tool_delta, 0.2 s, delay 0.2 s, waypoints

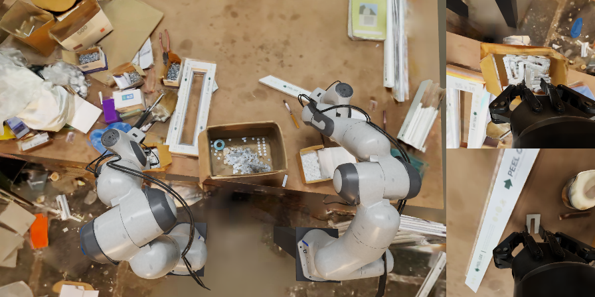R 464 1273 426, 0 100 0, 1 0 -100, 34. L -392 1219 216, 1 100 -2, -99 1 -15, 43. Camera 1285, 0 98 20, 100 0 0

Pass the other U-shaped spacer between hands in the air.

R497501506499499500466 L501500499500500500501
